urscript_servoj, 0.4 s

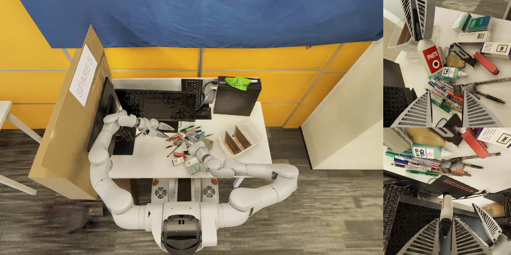R joints -15 -71 -109 -144 -108 6 45, 509 -23 201, 76 45 -47, -53 84 -6, 19. L joints 16 44 84 -49 -9 -59 -50, 575 87 156, 6 -74 -67, -56 53 -63, 54. Camera -130 -25 1473, 49 -2 -87, -3 -100 1
servoj([-0.2679, -1.2432, -1.8944, -2.5119, -1.8931, 0.1067, 0.7913]) # right
rq_move(214) # right
servoj([0.2830, 0.7715, 1.4747, -0.8585, -0.1528, -1.0342, -0.8668]) # left
rq_move(141) # left

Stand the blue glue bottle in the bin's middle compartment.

servoj([-0.0824, -1.3329, -1.8214, -2.4773, -1.6191, 0.3068, 0.6494]) # right
rq_move(223) # right
servoj([0.2720, 0.6698, 1.3904, -0.7685, 0.1778, -1.1823, -0.7197]) # left
rq_move(140) # left
